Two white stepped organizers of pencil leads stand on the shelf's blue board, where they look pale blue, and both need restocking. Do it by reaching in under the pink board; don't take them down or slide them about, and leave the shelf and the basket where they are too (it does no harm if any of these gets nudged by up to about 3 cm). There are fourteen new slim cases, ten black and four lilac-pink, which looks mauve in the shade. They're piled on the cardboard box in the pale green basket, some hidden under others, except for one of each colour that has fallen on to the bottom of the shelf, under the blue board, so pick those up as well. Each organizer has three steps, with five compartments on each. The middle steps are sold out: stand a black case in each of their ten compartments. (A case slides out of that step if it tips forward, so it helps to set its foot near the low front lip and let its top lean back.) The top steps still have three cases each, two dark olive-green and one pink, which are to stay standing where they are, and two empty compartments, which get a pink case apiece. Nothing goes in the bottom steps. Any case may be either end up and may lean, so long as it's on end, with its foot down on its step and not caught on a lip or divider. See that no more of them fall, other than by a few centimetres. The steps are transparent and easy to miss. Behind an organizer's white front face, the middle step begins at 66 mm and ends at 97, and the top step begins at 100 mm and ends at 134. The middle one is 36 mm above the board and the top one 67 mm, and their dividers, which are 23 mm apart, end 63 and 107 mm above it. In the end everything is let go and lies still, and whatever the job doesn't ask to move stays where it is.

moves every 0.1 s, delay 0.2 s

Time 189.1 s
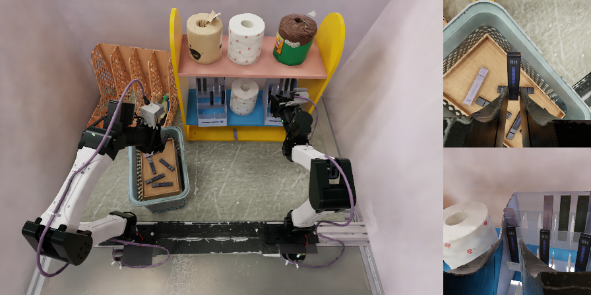C560 R554675410475480595595514528019 L453680353554568551581477446013

R485503455497487507500 L533487495507512480490
R477500454497483509500 L537485492507513478490
R473497455497481510500 L540482491507514477490
R473501461496482509500 L537482491507514479490
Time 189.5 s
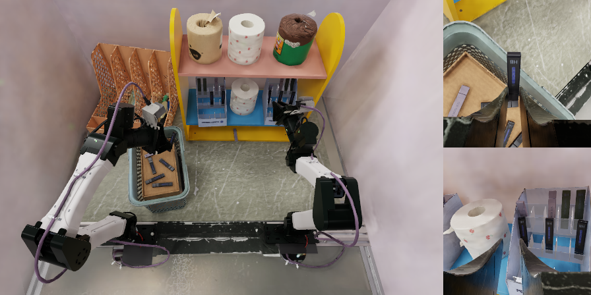C560 R554672398471477593592518533019 L460679353566556550573467440013

R469505460495481508527 L535480490507514479490
R468505458495481508527 L534479489507514479490
R465505457495481508519 L533480487507514479490
R464504455496480507500 L531480486506515480490
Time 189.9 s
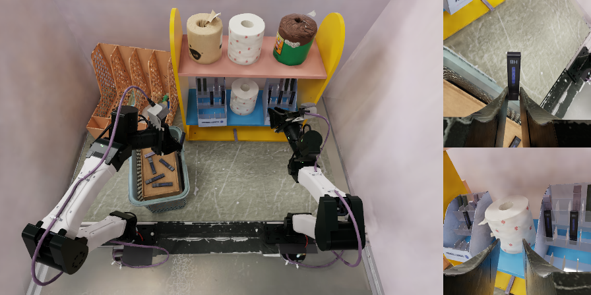C560 R548670388461475589585526545036 L469676351579542545561457433013

R465504455496481507500 L529480486506515480490
R466506454496481506500 L527480486506515481490
R466506454496481506500 L525483485506514482490
R467506454496480506500 L523485484505514484490
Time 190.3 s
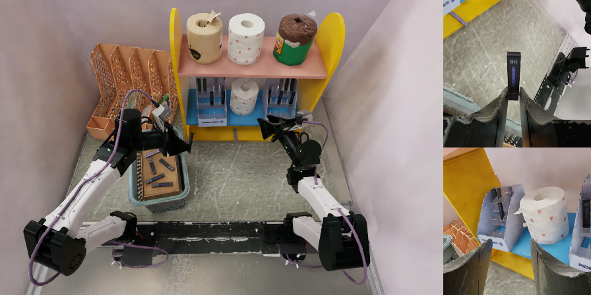C560 R540668377450473582576531557046 L476674350588529539548451428013

R468507455496480506500 L521488485505514485490
R469508454495480505500 L519489485504514486490
R470508453495479505500 L518492485503514487490
R473507456495480505500 L516493485503514488490
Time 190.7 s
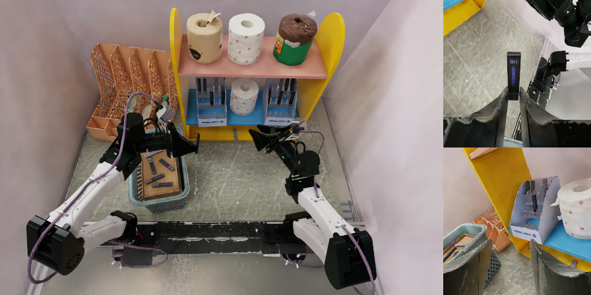C560 R531667364438470573564536569046 L483671347594515530534446422013

R473508457494479505500 L516493484504514488490
R473510457492478504500 L515494484504515488490
R477510462492481503500 L512495484504513490490
R479508465492481503500 L511495484504514491490
